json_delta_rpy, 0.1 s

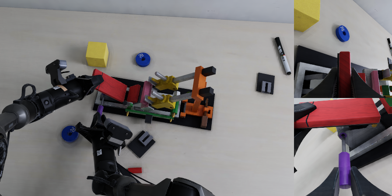R 316 159 53, 89 29 -35, -5 -70 -71, 14. L 412 177 110, 66 -57 -48, -4 -67 74, 14. Camera -1 -14 951, 40 4 -91, 10 -99 0

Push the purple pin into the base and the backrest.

{"right": {"position": {"x": 1.0, "y": -0.3, "z": 0.3}, "grip": 0.00}, "left": {"grip": 0.00}}
